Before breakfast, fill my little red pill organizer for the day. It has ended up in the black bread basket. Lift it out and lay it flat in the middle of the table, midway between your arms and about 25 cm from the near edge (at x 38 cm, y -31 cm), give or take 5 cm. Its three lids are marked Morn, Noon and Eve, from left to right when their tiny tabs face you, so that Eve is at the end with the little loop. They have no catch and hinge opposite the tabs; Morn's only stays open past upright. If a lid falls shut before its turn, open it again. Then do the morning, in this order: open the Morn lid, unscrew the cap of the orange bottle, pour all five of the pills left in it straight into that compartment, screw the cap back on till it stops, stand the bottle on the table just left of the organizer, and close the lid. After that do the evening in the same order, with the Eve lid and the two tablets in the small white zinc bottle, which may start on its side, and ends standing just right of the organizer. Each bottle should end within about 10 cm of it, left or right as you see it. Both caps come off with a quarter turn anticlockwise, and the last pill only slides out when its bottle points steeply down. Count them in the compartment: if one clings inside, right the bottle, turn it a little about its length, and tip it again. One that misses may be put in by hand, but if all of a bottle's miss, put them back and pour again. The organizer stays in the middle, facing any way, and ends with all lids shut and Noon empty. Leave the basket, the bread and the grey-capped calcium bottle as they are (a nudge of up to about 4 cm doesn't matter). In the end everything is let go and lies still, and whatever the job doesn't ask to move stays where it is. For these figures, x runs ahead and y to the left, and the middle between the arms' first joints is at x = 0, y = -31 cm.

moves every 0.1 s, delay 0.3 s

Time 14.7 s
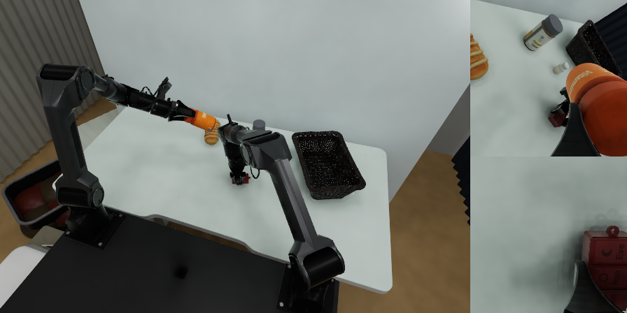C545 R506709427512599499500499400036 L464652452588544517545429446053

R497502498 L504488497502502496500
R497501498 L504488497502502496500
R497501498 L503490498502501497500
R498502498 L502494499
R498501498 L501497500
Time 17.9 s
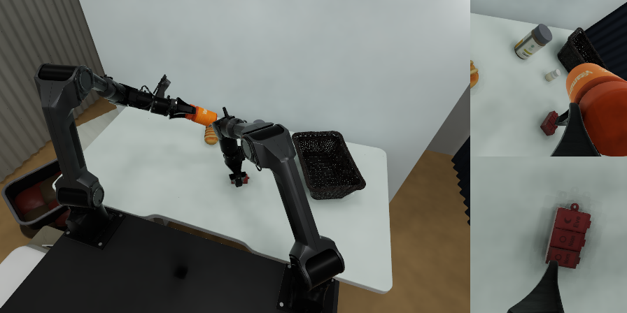C545 R502697418512599499528496404079 L465649452590540517542429443053

R499496506508431496500
R499496507509430494500
R501495508510430491500
R502495508511431489500
R502495508512432486500
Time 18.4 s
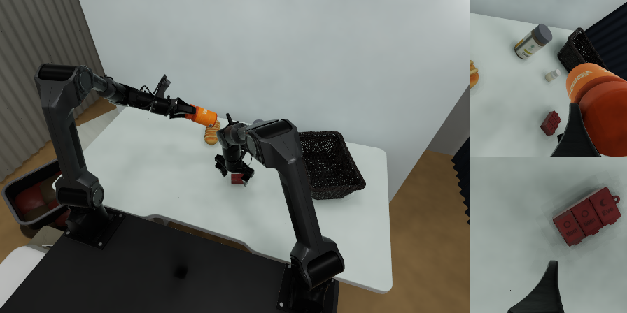C545 R502697417505599512594500465079 L465649452590540517542429443053

R502495508513432485500
R501494508514432483500
R501494508515433481500
R499495506518453490500
R497495504520471500500
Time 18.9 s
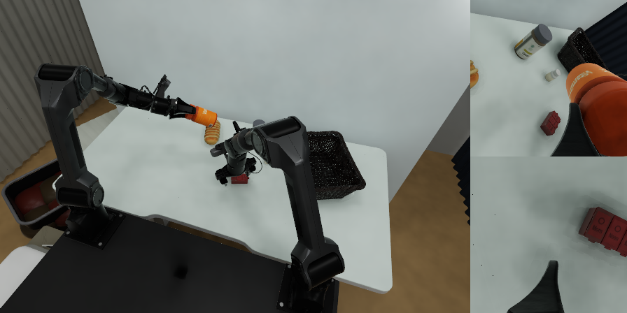C545 R502697418498596527581485557079 L465649452590540517542429443053

R497495504522484505500
R496494504524489504500
R496493505525492498500
R498492505525494494500
R497492505523494490500
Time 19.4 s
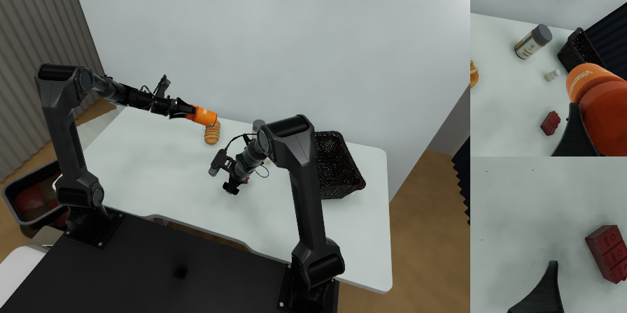C545 R501698416484587546545465582079 L465649452590540517542429444053

R497495503521493487500
R498498501519494485500
R499500500518494484500
R500500500517495483500
R500499500516495482500
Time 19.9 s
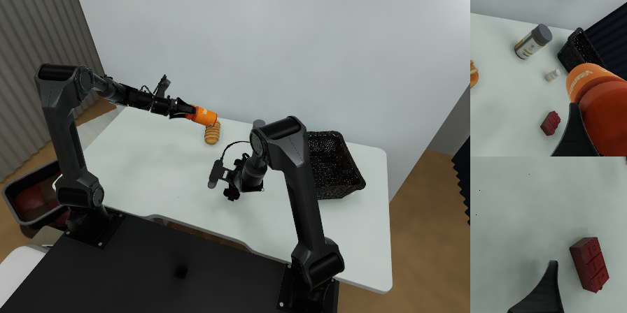C545 R500696417487571569530436571079 L465649452590540517542429444053

R500499501515496481500
R500499501515496481500
R500500504511498487500
R500500508507499493500
R500500511504500497500
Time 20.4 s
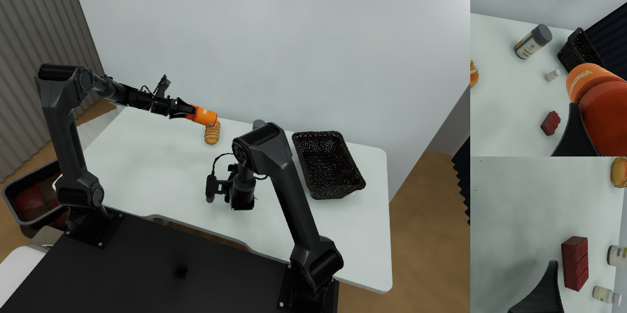C545 R500696417496556583506418556079 L465649452590540517542429444053

R498500513503500499500
R499500513
R501500511
R501500508
R501500506
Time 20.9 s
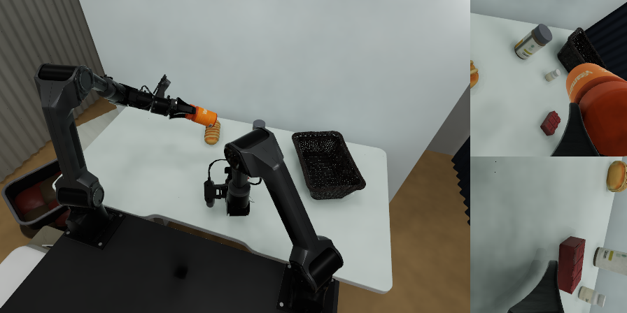C545 R499697419498552585498415552079 L465649452590540517542429444053

R500500505
R500500504
R500500504
R500500503
R501500502
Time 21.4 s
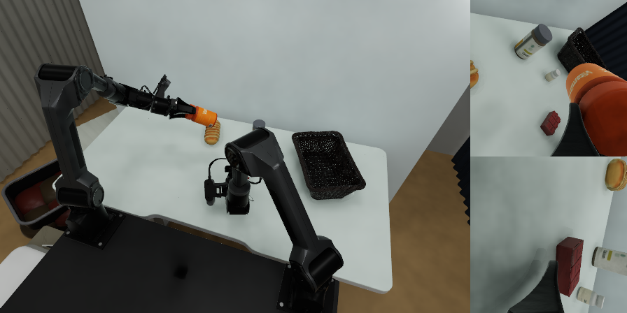C545 R499697420498551586499414551079 L465649452590540517542429444053

hold
hold
hold
hold
hold
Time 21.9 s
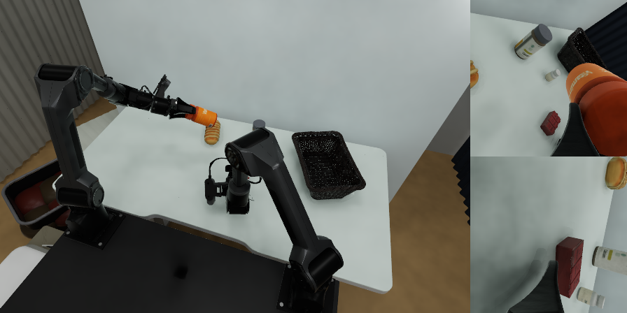C545 R500698420499551586499414551079 L465649452590540517542429444053

R501502510501501500500
R503505520501503500500
R503505521
R503505517
R502505510
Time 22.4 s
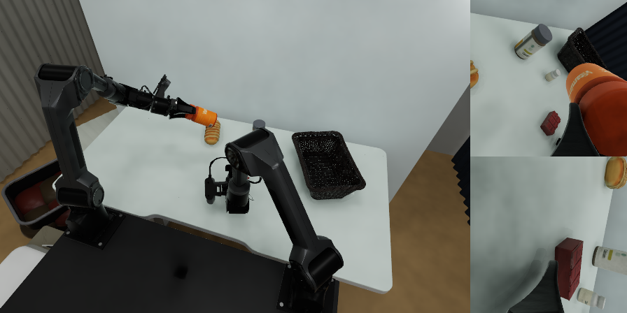C545 R500698424499550587501413550079 L465649452590540517542429444053

R501504506
R500502503
R500501501
R500498499
R500496499
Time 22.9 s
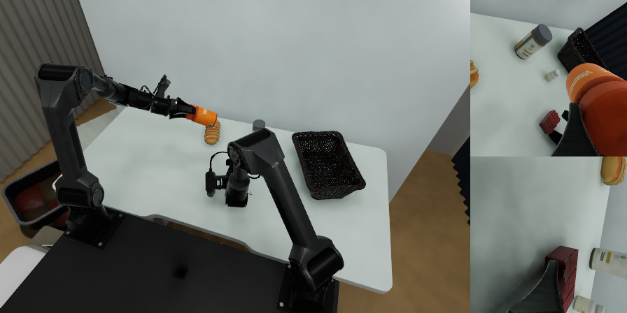C545 R500698429501549587502413549079 L465649452590540517542429444053

R500492499
R501489499
R501487499
R502487498
R503487500
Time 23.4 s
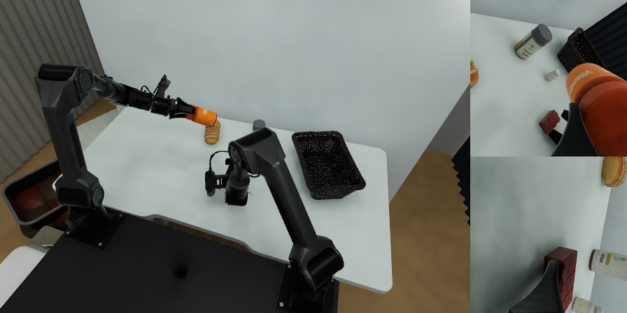C545 R500697430500550587501413550079 L465649452590540517542429444053

R504486502
R504487506
R503486510
R502488514
R502489517
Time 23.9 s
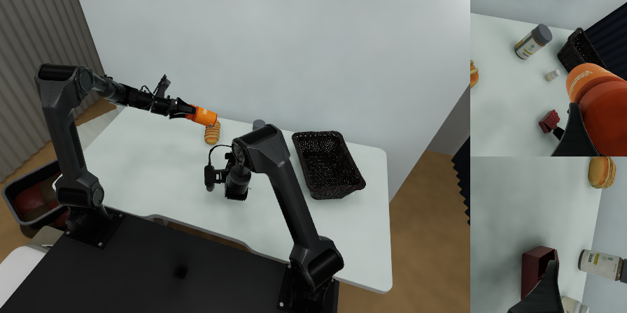C545 R500692431500550587501413550079 L465649452590540517542429444053

R502493518
R501496519
R500498512
R500502505
R502494488499499502500
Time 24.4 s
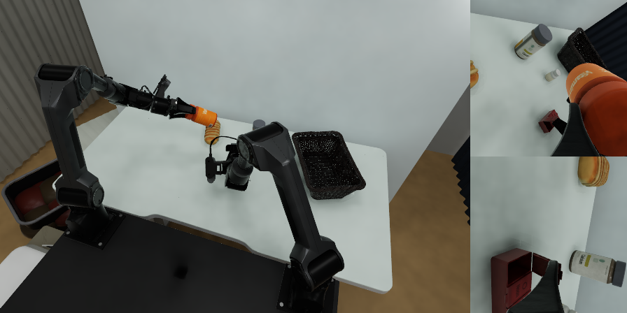C545 R500688439500549587501413549079 L465649452590540517542429444053

R503483477500497505500
R503479475501497506500
R502473481504494512500
R503471485505492517500
R505471487505492521500
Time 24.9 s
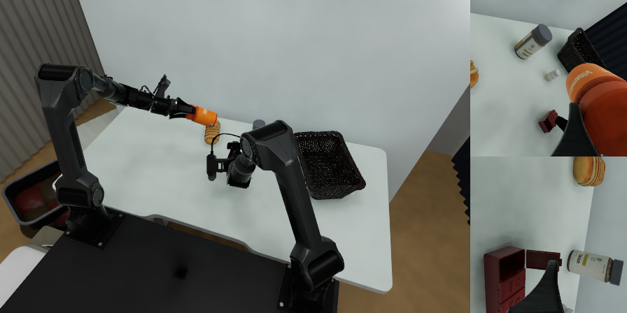C545 R501685435497550586504414550079 L465649452590540517542429444053

R504471488504491522500
R503472488502491523500 L507500492499503500500
R502473488501491523500 L514500485499505500500
R501474488499491523500 L520500479499507500500
R501475488498490523500 L523501476500509500500
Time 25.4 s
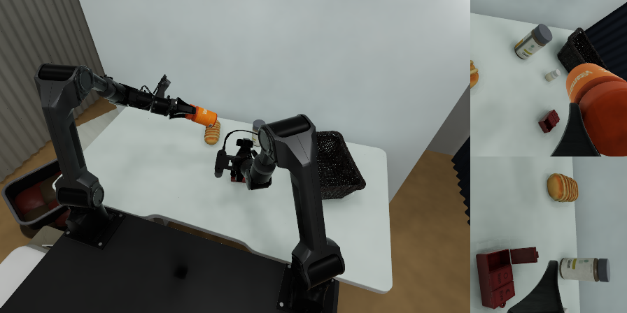C545 R504675431476543587523415548079 L465649451590540517542429444053

R502475487496489523500 L522501476500509500500
R502475486496489522500 L522501477500509500500
R502475485494488521500 L522500477500509500500
R501475485493487520500 L522500476501509500500
R501476486493486517500 L521501477501509500500
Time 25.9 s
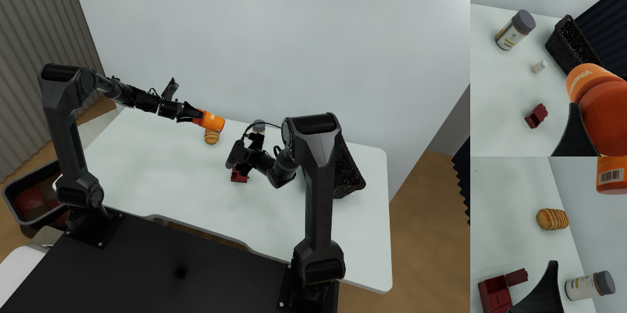C545 R506665428454535581544429555079 L473649444592540507536428441053

R501477489494487514500 L518501480501508500500
R500479491495488511500 L515501484501507500500
R499484494497492506500 L510501490501504501500
R499486494498493504500 L509501492501504501500
R500487495498493502500 L508501492501504500500
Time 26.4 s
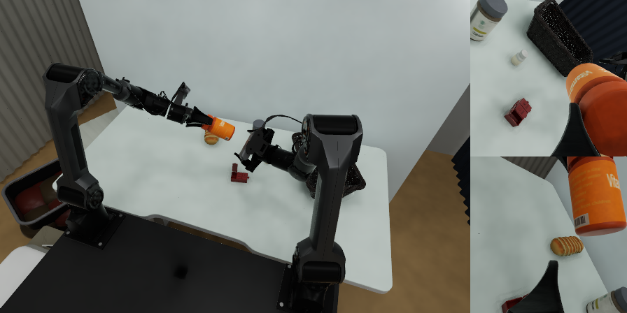C545 R508658424433530568549448570079 L481649436592539498529428437053

R501487495498493502500 L508501492501504500500
R501487495498493502500 L509501492501504500500
R501487495498494502500 L509501492501504500500
R501487495498494502500 L509501492501504500500
R501489497499495501500 L507501495501503500500
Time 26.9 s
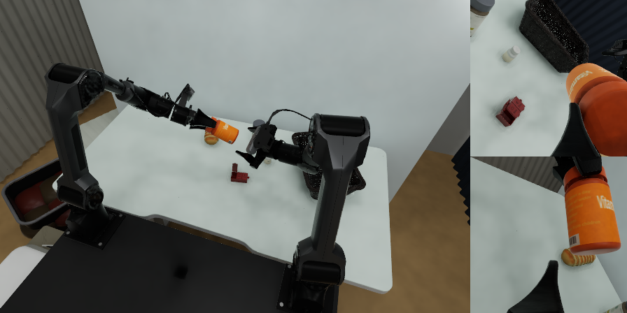C545 R508654422426530560544454577079 L484649433592539495527428436053

R500491498500497500500 L505501497
R499493499 L504501499
R499494499 L503501500
R500495500 L503501500
R500495500 L503501500
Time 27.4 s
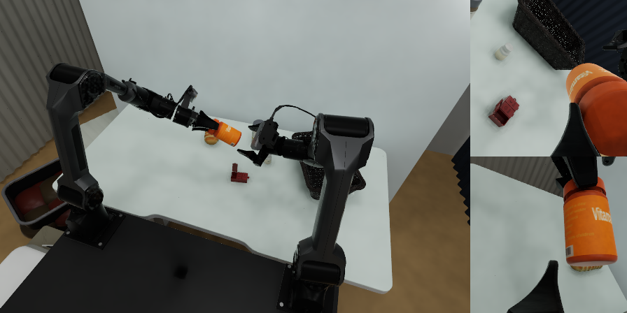C545 R508652421422530555541458581079 L486649431592539493526428435053

R500496500 L503501500
R500497500 L502502500
L501502500
hold
hold
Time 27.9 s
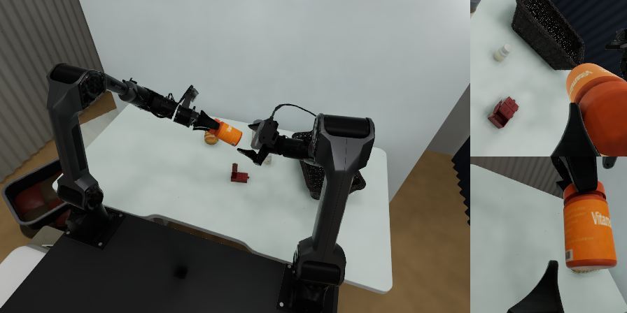C545 R508651421422530555541457581079 L486648431592539492525429434053

hold
R489504507
R481506513
R479508515
R481512515498502499500
R485512514498502499500
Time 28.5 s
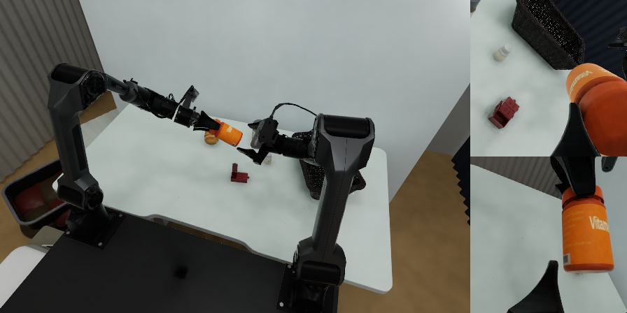C545 R506650422422529555540456580079 L486649431592539492525429434053

R488512513498502499500
R491510510
R492510508498502500500
R493510508
R493510508
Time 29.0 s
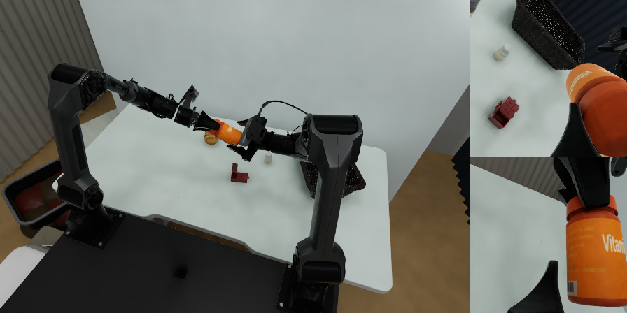C545 R499652426422530555539455580079 L486649431592539492525429434053

R493509508
R493509508
R495509506
R497509504
R499508503
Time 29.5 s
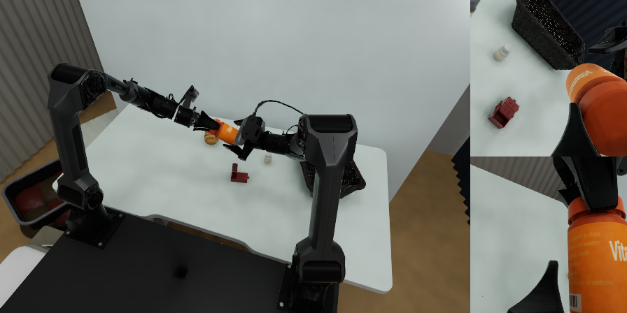C545 R497653428422529555539455580079 L486649431592539492525429434053

R499507502
R499507502
R499507502
R500506502
R500504501
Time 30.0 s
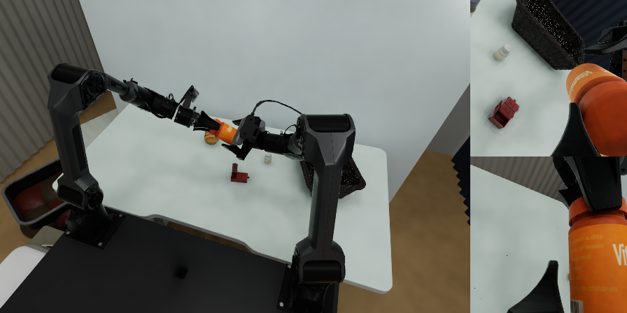C545 R496654429422530555540455580079 L486649431592539492525429434053

hold
hold
hold
R500500500500500500460 L500500500500500500490
R500500500500500500460
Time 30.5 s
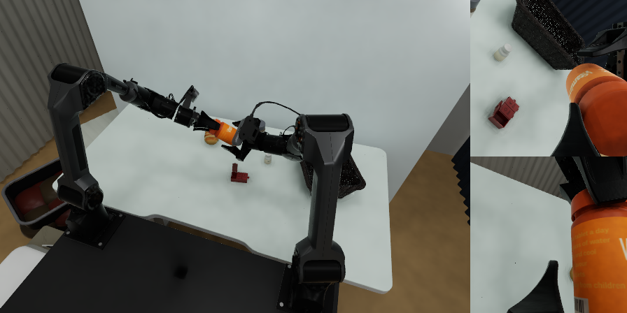C545 R496655429423531556540456580079 L486649431592539492525429434053

R500500500500500500460
R500500500500500500460
R500500500499500500460
R500500500499500500460
L499500501482491505490
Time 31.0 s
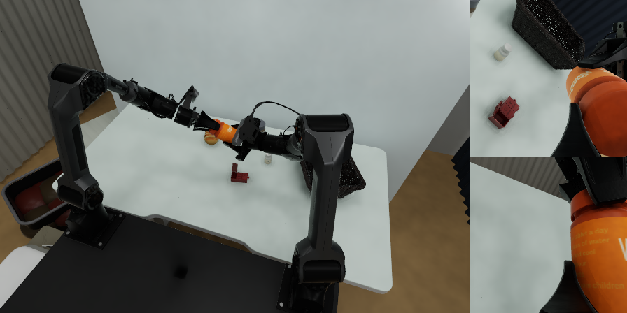C545 R496655429423531556540456580054 L486649431592539492525429434053

L499500501464481509490
L499500501450473512490
L499499500447471513490
R500498499 L498498500446470514490
R500498500 L498498500446470514490
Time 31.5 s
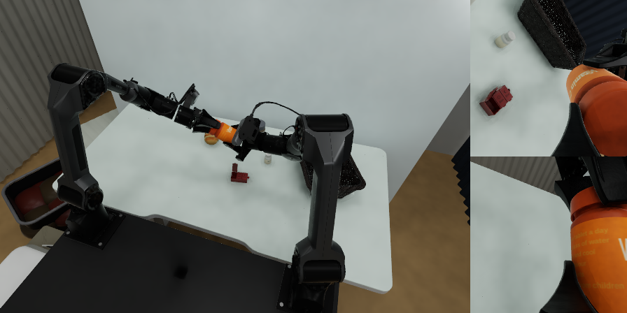C545 R496656429423532556541457581054 L486650431590543493538415464053

R499497500 L498498500446470514490
R499497500 L497498500447470514490
R499498499 L497497500465480510490
R500498500 L496497500482490505490
R499498500 L490494502495497502490
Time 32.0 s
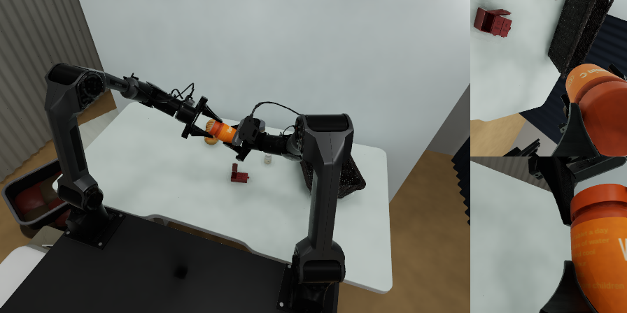C545 R496656429423532556541457581054 L486650431584553493549429550053

R499498499 L485490503
R506510505498504496490 L476485504
R513523511494509492490 L471482506
R520534515491513489490 L478486504
R523542516488515487490 L488490501
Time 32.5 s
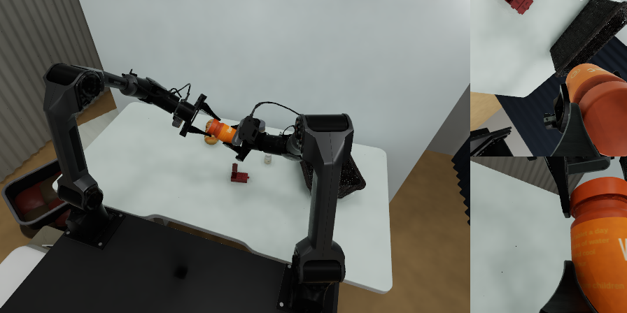C545 R496656429423532555540457581054 L483648432583555491547440565053

R517533511491511491490 L496494499
R517534509490511491490 L498494499
R519537510490512490490 L498495500
R516530508491509492490 L499497500
R519533507491510490490
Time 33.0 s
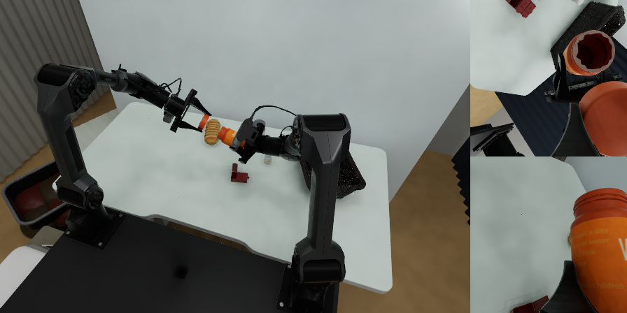C545 R502667434437548561546459579054 L478645433583555491547440565053

R522536507490512489490
R517530505492509491490
R518531504491510491490
R518530503491509491490
R518529503491509491490
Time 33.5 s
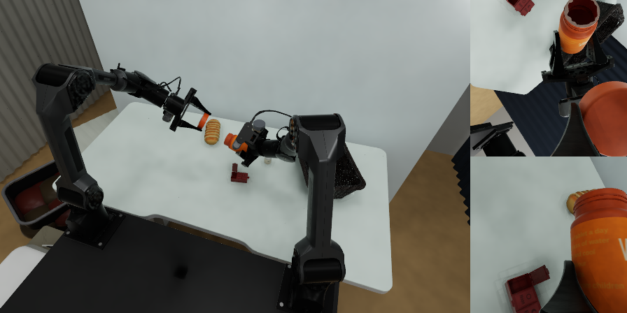C545 R509679438453562563551461577054 L477644433583555491547440565053

R517528502492509492490
R514525500493507493490
R512522499494506494490
R510519499495504495490
R509516499496504495490
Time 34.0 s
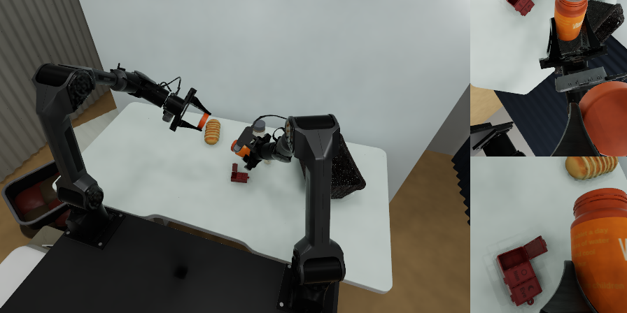C545 R514687439466571561554462575054 L477644433583555491547440565053

R508515499496504496490
R508515498496503496490
R508515498496503496490
R508514498496503496490
R506511498497502496490
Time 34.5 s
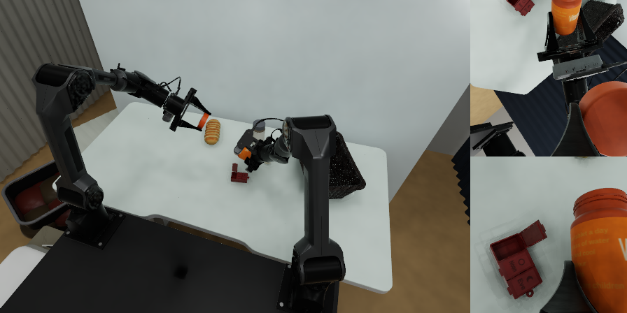C545 R517691440472575560556462574054 L477644433583555491547440565053

R504509497497502497490
R503508497498501498490
R503507497
R504507497
R503507497
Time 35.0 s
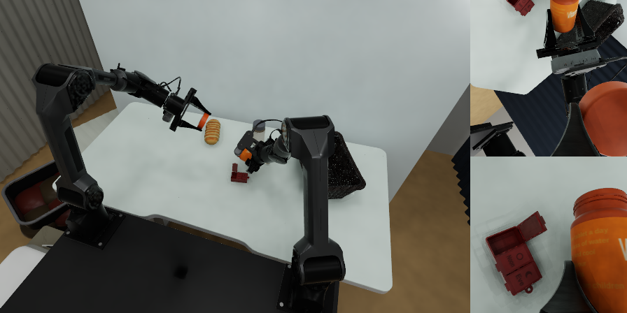C545 R518693440474576559556462573054 L477644433583555491547440565053

R503506498
R503504498
R501502499
hold
hold
